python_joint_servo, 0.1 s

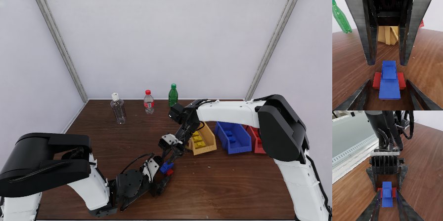R joints 45 129 102 -59 -51 -85, 220 4 80, -52 57 -64, 74 67 0, 31. L joints -70 122 31 71 -21 -7, 207 16 18, 64 -70 -31, -74 -68 0, 71. Camera -80 6 575, 77 0 -63, 0 -100 0
right.servo_j([0.790, 2.250, 1.772, -1.025, -0.885, -1.482])
right.gripper.move(0.031)
left.servo_j([-1.223, 2.128, 0.545, 1.243, -0.372, -0.128])
left.gripper.move(0.071)

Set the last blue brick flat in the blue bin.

right.servo_j([0.792, 2.255, 1.762, -1.011, -0.878, -1.480])
right.gripper.move(0.049)
left.gripper.move(0.031)
